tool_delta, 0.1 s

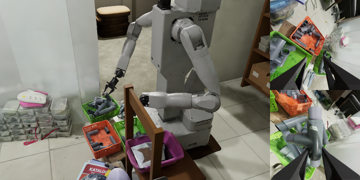R -252 1242 1759, -55 60 -58, -83 -46 31, 38. L -87 1145 1342, -73 69 -3, -65 -67 35, 49. Base. Camera 1411, 0 56 83, 100 0 0

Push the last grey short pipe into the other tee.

R496490506504501504462 L500500500500500500501 B500500500
